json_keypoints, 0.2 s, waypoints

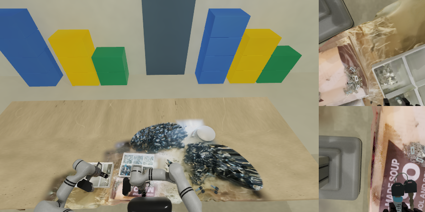R 239 54 42, -2 -7 -100, 100 9 -3, 13. L 335 330 99, 18 -9 -98, 42 91 -1, 26. Camera -42 -28 1208, 68 -3 -73, -3 -100 1
{"right": {"points": [241.3, 62.5, 161.5, 222.1, 52.1, 42.4, 255.0, 55.2, 41.4]}, "left": {"points": [313.1, 341.3, 216.8, 344.7, 351.0, 99.2, 325.5, 309.1, 99.6]}}

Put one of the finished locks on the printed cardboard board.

{"right": {"points": [240.9, 61.5, 153.4, 227.5, 51.8, 34.1, 247.4, 53.6, 33.4]}, "left": {"points": [313.1, 341.4, 216.8, 344.5, 350.6, 99.2, 325.8, 309.7, 99.6]}}
